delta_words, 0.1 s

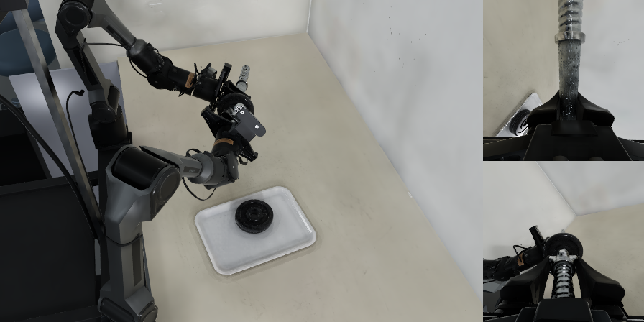R -18 775 868, 12 23 97, 69 68 -25, 46. L 4 804 968, 94 32 -13, 34 -93 16, 22. Camera 994, 0 73 69, 100 0 0

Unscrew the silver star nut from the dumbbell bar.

R left 3 tipnear 4 ccw 8 tipright 34 close 6 L right 0 tipaway 0 close 22
